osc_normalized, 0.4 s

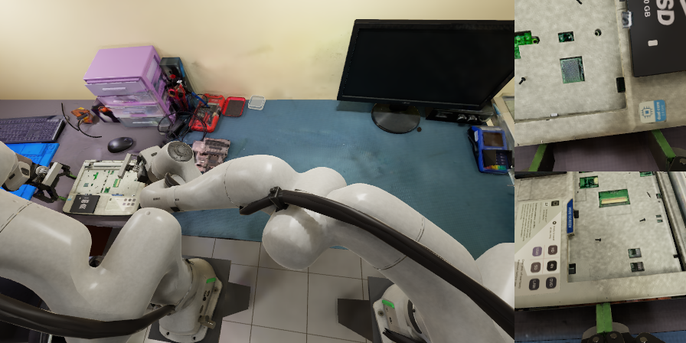R 292 558 24, -6 68 -73, 100 9 -1, 0. L 274 892 11, 2 -25 -97, -100 -4 -1, 88. Camera 0 10 802, 44 16 -88, 12 -99 -12

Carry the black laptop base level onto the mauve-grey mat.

[0.005, -0.024, -0.033, -0.010, -0.005, 0.000, 1.00, 0.002, 0.039, -0.007, 0.016, -0.009, -0.013, -1.00]
